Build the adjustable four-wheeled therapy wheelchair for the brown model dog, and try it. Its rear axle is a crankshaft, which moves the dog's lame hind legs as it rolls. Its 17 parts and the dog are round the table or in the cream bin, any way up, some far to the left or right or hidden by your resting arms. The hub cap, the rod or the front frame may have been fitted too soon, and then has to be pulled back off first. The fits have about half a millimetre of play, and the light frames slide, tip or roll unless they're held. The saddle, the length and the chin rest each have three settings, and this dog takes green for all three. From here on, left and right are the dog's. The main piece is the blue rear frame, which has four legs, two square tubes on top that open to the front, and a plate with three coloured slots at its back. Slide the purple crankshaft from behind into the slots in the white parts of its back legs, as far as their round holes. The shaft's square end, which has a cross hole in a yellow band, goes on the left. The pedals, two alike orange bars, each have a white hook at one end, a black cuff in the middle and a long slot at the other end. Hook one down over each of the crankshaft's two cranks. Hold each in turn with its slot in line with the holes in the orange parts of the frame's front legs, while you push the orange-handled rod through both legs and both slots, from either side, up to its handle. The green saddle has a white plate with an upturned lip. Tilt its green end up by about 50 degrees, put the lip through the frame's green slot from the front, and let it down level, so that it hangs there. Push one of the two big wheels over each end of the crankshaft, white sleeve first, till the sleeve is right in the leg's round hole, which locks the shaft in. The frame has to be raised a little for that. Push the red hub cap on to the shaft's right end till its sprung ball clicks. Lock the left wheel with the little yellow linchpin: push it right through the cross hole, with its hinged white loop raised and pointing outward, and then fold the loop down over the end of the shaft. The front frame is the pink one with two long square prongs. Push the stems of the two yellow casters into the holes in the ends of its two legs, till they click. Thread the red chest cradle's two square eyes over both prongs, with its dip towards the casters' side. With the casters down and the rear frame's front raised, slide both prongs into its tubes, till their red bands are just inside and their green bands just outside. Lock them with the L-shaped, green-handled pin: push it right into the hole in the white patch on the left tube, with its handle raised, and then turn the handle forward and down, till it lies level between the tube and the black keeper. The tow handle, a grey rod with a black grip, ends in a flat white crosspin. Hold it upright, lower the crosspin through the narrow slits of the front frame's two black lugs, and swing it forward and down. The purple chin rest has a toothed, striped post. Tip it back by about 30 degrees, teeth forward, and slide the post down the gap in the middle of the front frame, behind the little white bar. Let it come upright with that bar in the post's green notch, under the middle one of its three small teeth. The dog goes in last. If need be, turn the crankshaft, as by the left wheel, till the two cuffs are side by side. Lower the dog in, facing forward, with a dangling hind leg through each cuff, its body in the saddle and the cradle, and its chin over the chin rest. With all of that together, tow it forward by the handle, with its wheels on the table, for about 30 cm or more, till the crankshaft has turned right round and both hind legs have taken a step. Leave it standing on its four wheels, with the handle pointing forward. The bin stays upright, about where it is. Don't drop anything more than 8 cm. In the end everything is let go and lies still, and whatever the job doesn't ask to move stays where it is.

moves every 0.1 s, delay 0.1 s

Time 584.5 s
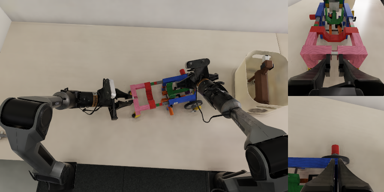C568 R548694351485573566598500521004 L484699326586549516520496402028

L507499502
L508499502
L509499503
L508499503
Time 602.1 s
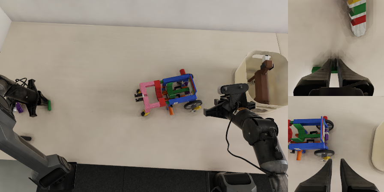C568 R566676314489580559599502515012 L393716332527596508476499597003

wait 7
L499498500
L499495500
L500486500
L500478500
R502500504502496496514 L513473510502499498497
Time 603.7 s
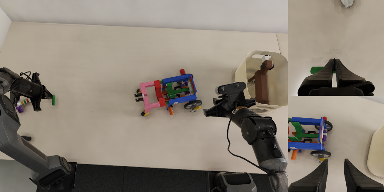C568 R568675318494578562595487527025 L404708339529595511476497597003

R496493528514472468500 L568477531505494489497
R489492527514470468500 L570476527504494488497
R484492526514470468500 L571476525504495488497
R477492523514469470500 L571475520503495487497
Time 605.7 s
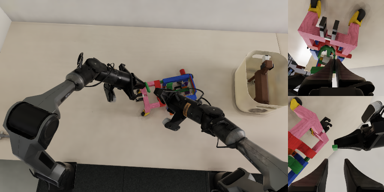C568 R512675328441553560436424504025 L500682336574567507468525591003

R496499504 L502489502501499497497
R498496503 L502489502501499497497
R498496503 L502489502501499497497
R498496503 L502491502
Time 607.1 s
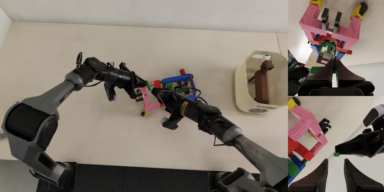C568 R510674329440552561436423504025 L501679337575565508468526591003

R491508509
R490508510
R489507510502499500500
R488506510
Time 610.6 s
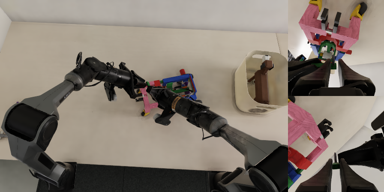C568 R505680334441553561435424502011 L501679337575565508468526591012

R498496501
R498496501
R498496502
R499497501
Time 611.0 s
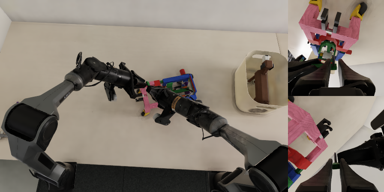C568 R505680335441552561435424502011 L501679337575565508468526591012

hold
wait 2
L496496499
L491492499
L486488498
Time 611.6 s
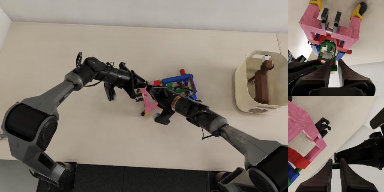C568 R505679335440552561435424502011 L500678337576565508468525591012

L482488498
L483490497
L485492497
L490496497
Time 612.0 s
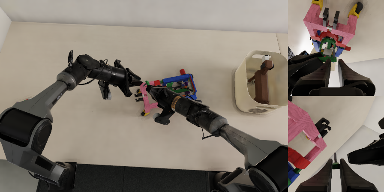C568 R505679335440552561435424502011 L496673337576564509468525591012

L494500498
L496502498
L497502499
L497502499
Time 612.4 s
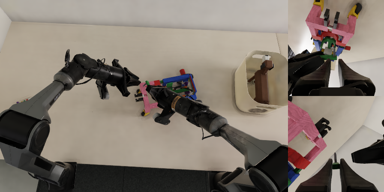C568 R505679335440552561435424502011 L495673336576564508468525591012

L497502499
L497502499
L498501499
hold
hold
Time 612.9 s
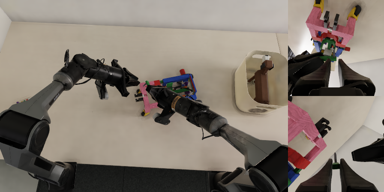C568 R505679335440552561435424502011 L494673336576565508468525591012

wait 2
R502501499496503502490
R503501499492507504490
R508503497485515508490
R513505496479522511490
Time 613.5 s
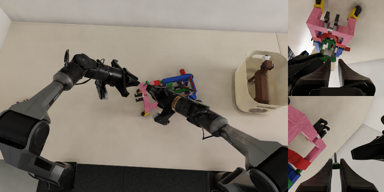C568 R505679334441553561439421510011 L494673336576565508468526591012

R517506493474528514490 L500501500504504501533
R519507491472531516490 L500502499509508502533
R521509490472533516490 L499504498519516503520
R522510488472533516490 L499505498527523504500
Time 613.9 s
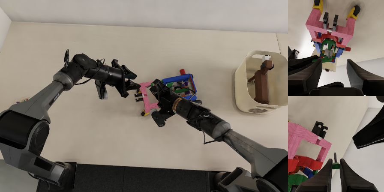C568 R511680332451560563463420547011 L494673335575565508474519595044

R523511486473534516490 L499506498533527506500
R523511485473534517490 L499506499535528506500
R523511484475535517490 L499506500536529506500
R523511483476535516490 L499506499537530507500
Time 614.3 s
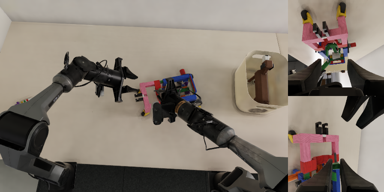C568 R517682327461568562502433574011 L493675333574566508504484599044

R524511482477536516490 L499506499537531507500
R525510481478536515490 L499506499537531507500
R526510480479537516490 L499507499537531507500
R526510479479538516490 L499507498537531507500
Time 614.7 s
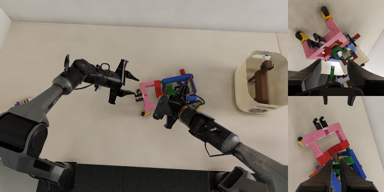C568 R524683321471574560544455578011 L492678331573568508537450578044

R526510478480538515490 L499506499537531507500
R526510477481539515490 L500505499537531507500
R527510476482539514490 L500505499536531507500
R527509475483539514490 L500505499536531507500
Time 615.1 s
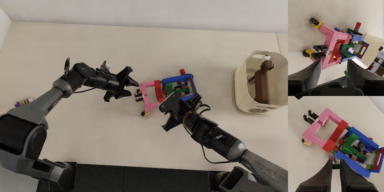C568 R530684313480580556580480557011 L490681329571569509562431537044

R525509476485536512490 L500505499536532507500
R523509477487533510490 L500505500536532508500
R519508482490525506490 L500505500535532508500
R516507486492518503490 L499505499535532508500
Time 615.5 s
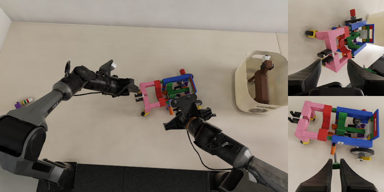C568 R535685306487585552597499525011 L489684328570571510572432486044

R512507490495510500490 L498505498535532508500
R508506493496505499490 L498505498535533508500
R506506495497502498490 L499505499535533508500
R506506496498501497490 L499505499534533508500
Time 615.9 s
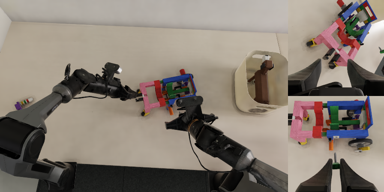C568 R536685304489586550598503517011 L486687327568573510562451439044

R506505496498501497490 L499505499534533508500
R506505497498501497490 L499505499533532508500
R505504497498500497490 L501505499530529507500
R503503498 L502505500526525507500
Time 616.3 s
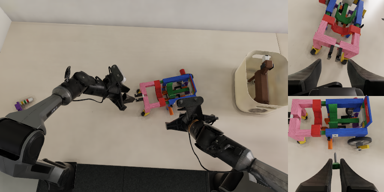C568 R537686304491586549599502516011 L485689327566574512536482409044

R502503499 L506507502517516504500
R501502499 L510510504510508502500
L508508504504503500500
L505507503
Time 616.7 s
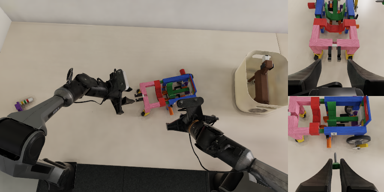C568 R538686303491587549599501516011 L487690327566574513522498403044

L503505502
L502504502
L502504501
L502504502
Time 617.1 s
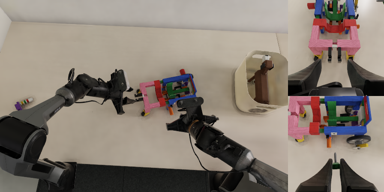C568 R538686303491587549599501517011 L487691327566574513522497403044

L502503501
L501502501
hold
hold
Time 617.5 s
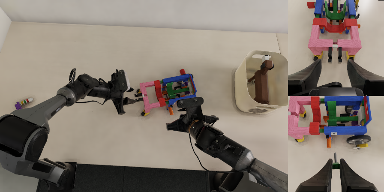C568 R538686303491587549599501517011 L487692328566574513523497403044

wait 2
L504503501
L507507501
L510510502
L512511503500500501500
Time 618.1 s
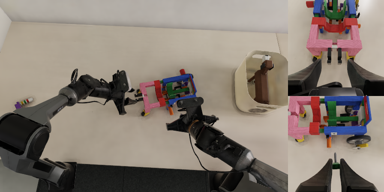C568 R538686303491587549599501517011 L489694328565575513523497403044

L512511504
L512510505
L510506506
L509503506
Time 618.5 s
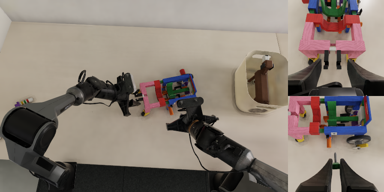C568 R538686303491587549599501517011 L492699327564576512523496403044

L506500505
L504497504
L502496504
L502496504
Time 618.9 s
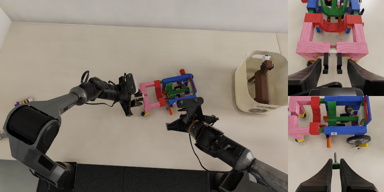C568 R538686303491587549599501517011 L493699328564576512523496403044

L502496504
L502496504
L501497502
L501498501
hold
